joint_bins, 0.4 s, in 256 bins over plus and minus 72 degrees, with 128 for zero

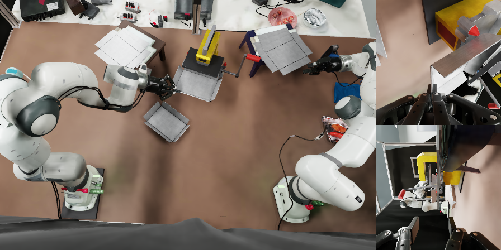R joints -36 77 15 -43 53 59 -35, 621 -599 179, -21 98 -2, 0 -2 -100, 52. L joints 3 10 -40 -133 -98 143 -5, 426 75 214, 6 -87 -49, 80 -25 54, 3. Camera -145 14 1286, 35 0 -94, 5 -100 2

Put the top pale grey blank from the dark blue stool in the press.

129 118 126 110 131 138 123 151 132 118 131 112 133 114 133 1
